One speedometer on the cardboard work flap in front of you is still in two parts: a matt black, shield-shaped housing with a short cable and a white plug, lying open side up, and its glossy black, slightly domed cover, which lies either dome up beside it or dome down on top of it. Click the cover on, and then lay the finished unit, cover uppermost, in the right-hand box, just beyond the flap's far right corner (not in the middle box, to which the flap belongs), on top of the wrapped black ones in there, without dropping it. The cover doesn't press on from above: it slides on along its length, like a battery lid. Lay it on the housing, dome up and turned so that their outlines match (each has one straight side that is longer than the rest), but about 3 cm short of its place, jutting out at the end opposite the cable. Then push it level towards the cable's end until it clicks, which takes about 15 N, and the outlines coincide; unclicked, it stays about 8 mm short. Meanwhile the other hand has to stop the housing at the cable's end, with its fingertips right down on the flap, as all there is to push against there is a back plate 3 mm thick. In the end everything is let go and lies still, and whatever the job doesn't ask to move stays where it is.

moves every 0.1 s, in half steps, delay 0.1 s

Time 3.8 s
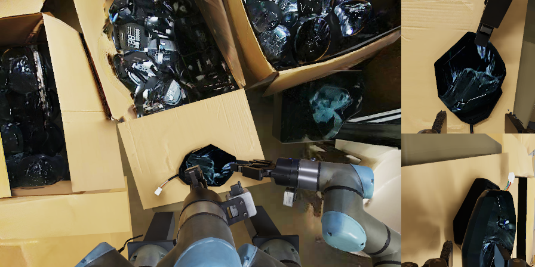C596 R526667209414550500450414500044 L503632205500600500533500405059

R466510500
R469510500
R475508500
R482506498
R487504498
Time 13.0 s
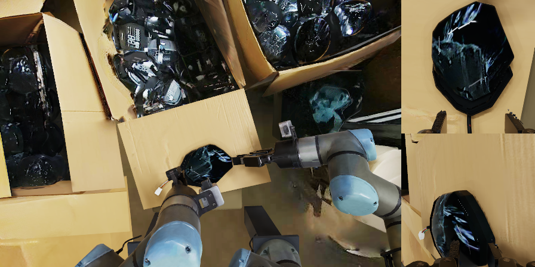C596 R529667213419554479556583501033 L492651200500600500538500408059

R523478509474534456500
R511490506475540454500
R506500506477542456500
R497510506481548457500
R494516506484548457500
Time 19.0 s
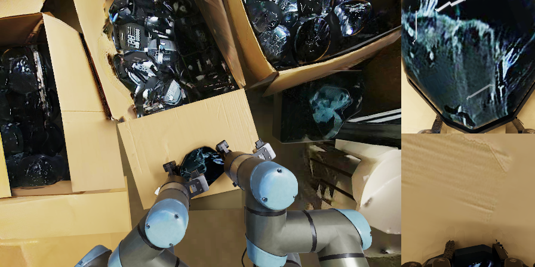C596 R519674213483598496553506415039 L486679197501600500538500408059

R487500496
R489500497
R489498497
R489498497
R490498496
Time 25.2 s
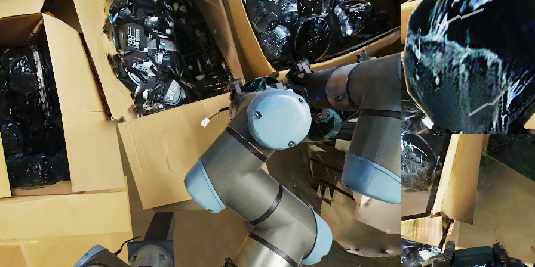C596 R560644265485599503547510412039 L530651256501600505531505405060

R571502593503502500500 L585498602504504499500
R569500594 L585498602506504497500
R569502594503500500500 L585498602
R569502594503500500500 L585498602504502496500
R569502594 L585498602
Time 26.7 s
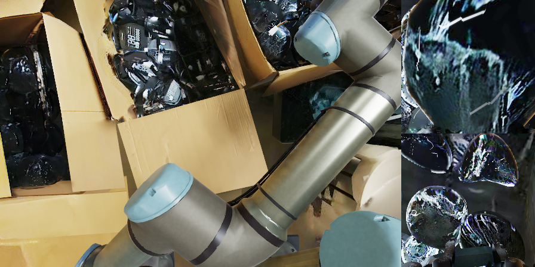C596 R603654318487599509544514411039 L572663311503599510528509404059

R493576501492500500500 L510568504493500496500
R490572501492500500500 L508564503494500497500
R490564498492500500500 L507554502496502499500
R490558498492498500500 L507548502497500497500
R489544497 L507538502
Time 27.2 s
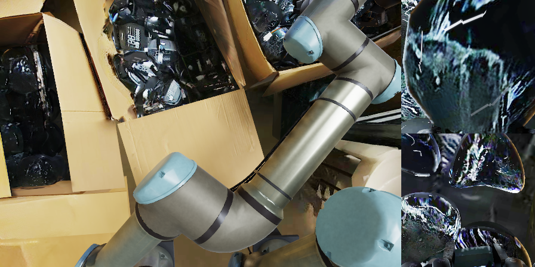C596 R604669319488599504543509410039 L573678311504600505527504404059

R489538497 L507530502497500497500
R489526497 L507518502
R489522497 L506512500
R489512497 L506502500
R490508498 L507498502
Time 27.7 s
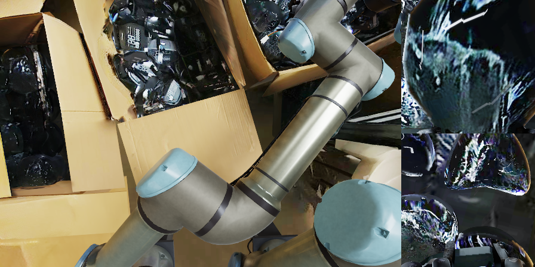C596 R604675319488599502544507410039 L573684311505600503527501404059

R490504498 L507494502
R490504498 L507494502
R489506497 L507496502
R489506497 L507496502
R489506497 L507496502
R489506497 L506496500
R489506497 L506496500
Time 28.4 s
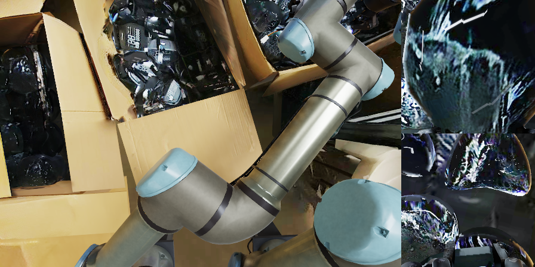C596 R604675320488599503544508410039 L573684312505600503527502404059

R489508497 L506498500
R492508497 L507496502
R492510497 L507498502
R492510497 L507500502
R490512496 L508502500
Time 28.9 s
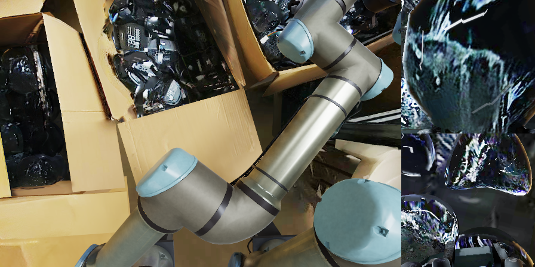C596 R604676320488599503544508410039 L573684311505600503527501404059

R490512496 L508502500
R490510496 L508502500
R490510498 L508500500
R490510496 L508502500
R490512496 L508502500
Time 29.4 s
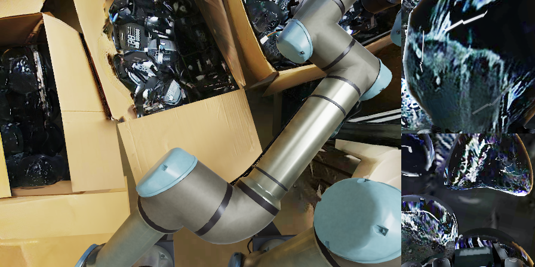C596 R604677320488599502544507410039 L573686311505600503527501404059

R490510496 L508502500
R490508498 L508502500
R490510498 L508504500
R490510498 L508502500
R490508498 L508500500
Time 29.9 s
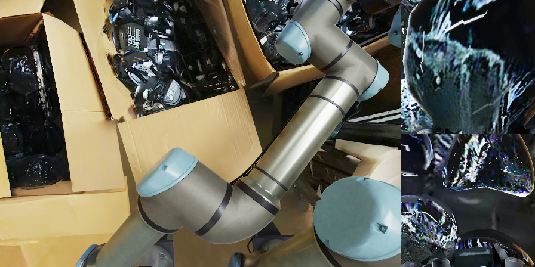C596 R603678320488599502544507410039 L573687311505600503527502404059

R492510497 L508502500
R492510497 L508502500
R490512496 L508504500
R490512496 L508504500
R490512496 L508504500
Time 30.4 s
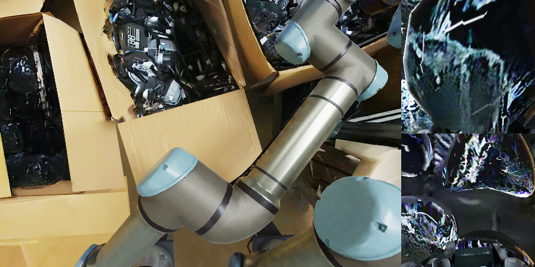C596 R604679320488599503544508410039 L573688311505600503527501404059

R490510496 L508504500
R490512496 L508504500
R490512496 L508504500
R490512498 L508504500
R490512498 L508504500
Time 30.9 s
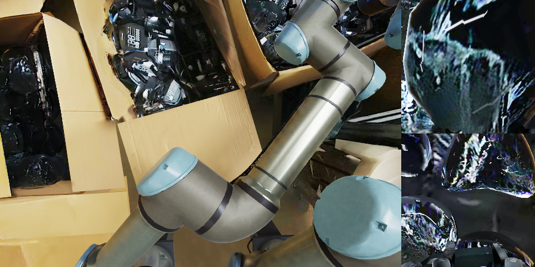C596 R603680320488599503544508410039 L573689311505600503527501404059

R490512498 L508504500
R490510496 L508502500
R490510496 L507504499
R500500500500500500500 L500500500
R500500500
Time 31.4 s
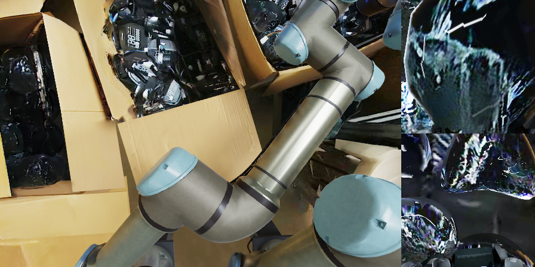C596 R604681320488599503544508410039 L573689312505600503527502404060

R501500501 L499498499
hold
hold
hold
hold
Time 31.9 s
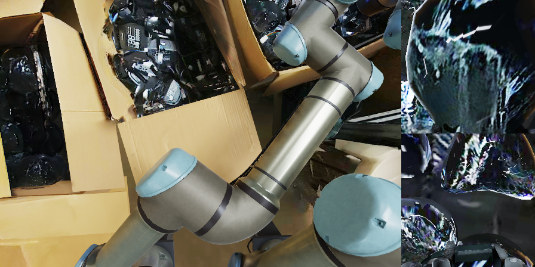C596 R604681320488599503544508410039 L573689311505600503527502404059

hold
R503500500 L499500499
R504500501 L496498499
R508496503 L490494498
R511492503 L486488497
R513478502 L486470497
R513466502 L489456497
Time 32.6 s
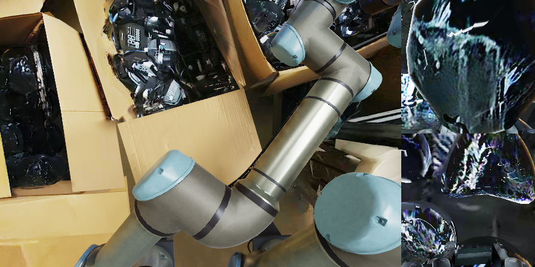C596 R605680320488599503544507410039 L571688311505600503527502404059

R511438503 L489428494
R510414504 L487408493
R510390504 L482382490
R513382504 L478372486
R515384504 L476376484
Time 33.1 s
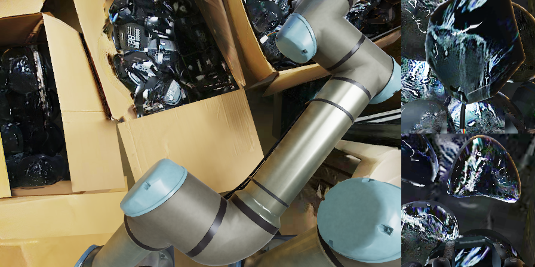C596 R608662321488599502544507410039 L567666309505600503527502404059

R515394504 L478386486
R511424503 L485420490
R508444503 L489444491
R503478500 L496476496
R501490501 L497488500
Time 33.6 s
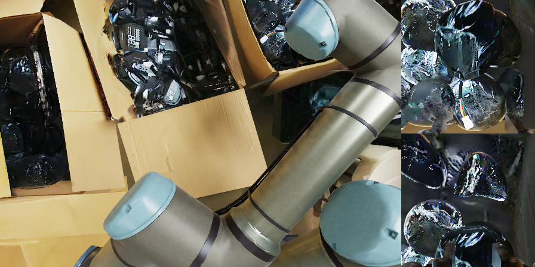C596 R610646322488599503544508410039 L563650306505600503527502404059

L500496503
hold
hold
L500504500
L500504500
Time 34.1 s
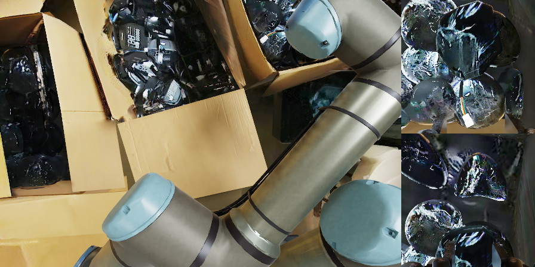C596 R610646322488599502544507410039 L563648306506600504527502404059

hold
hold
hold
hold
hold
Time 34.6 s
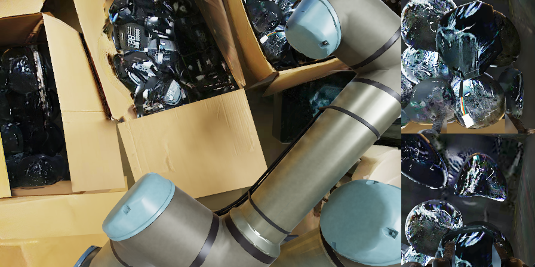C596 R610646322488599503544508410039 L563648306505600503527502404059

hold
hold
hold
hold
hold
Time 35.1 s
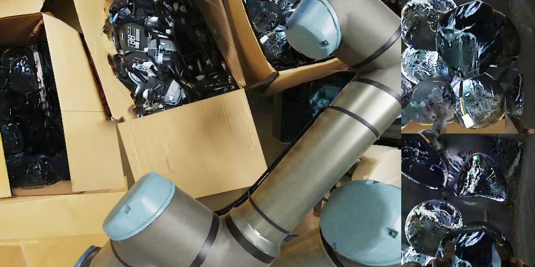C596 R610646322488599503544508410039 L563649306505600503527502404059

done
